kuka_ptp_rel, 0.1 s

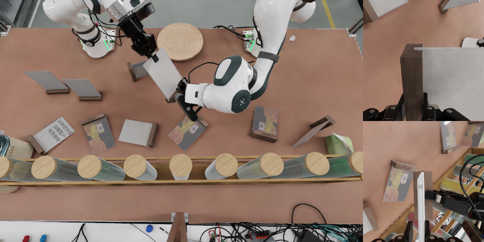R joints 43 -25 6 -148 -3 169 -98, 368 -95 396, 49 52 -70, 27 67 69, 19. L joints -40 29 8 -84 -47 98 24, 448 12 289, -49 -51 -70, -48 -51 71, 24. Camera 874 19 1046, -35 0 -94, -1 100 0

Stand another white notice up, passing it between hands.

R: PTP_REL {A1 0.00, A2 0.04, A3 -0.01, A4 0.08, A5 0.02, A6 -0.20, A7 0.00}
R: GRIP(0.2)
L: PTP_REL {A1 -0.10, A2 0.11, A3 0.04, A4 0.10, A5 0.08, A6 0.22, A7 0.17}
L: GRIP(0.0)
